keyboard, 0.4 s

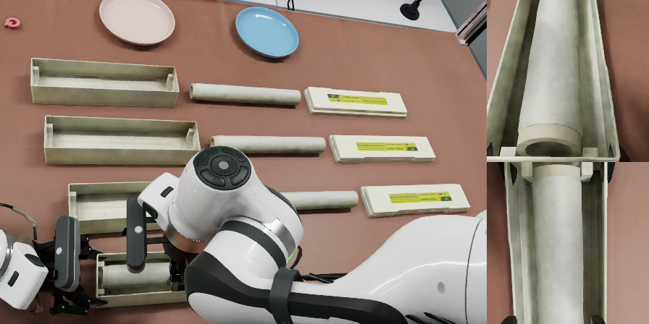R 129 798 279, 1 100 -1, -15 1 99, 54. L 13 867 263, 75 65 12, 16 0 -99, 81. Camera 892, 27 80 53, 95 -32 0

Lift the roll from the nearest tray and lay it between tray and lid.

R> f7 w1 x7 L> x41
